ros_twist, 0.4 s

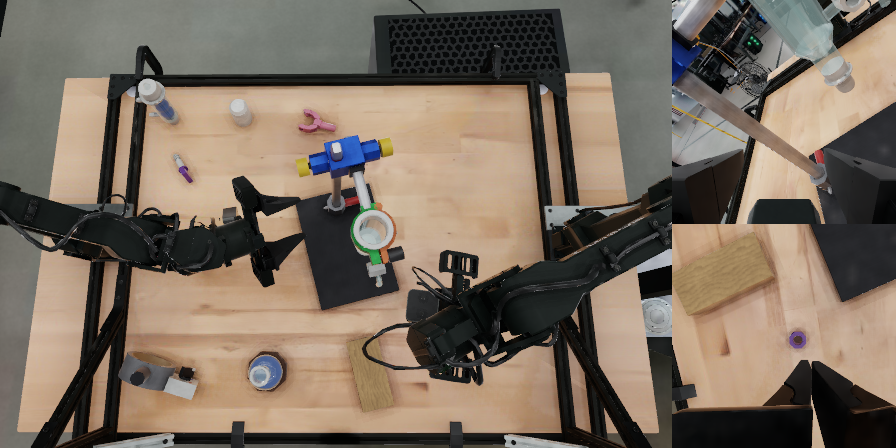R -148 -155 203, -4 20 -98, 99 -15 -7, 0. L 11 65 203, 39 -87 -30, -73 -10 -67, 60. Camera -160 -3 949, 21 1 -98, 0 -100 -1

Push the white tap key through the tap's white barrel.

right_twist: {linear: {x: 0.000, y: -0.013, z: -0.055}, angular: {x: -0.05, y: 0.00, z: 0.42}}
right_gripper: {position: 0.000}
left_twist: {linear: {x: 0.021, y: 0.049, z: -0.020}, angular: {x: 0.46, y: -0.28, z: -0.06}}
left_gripper: {position: 0.061}
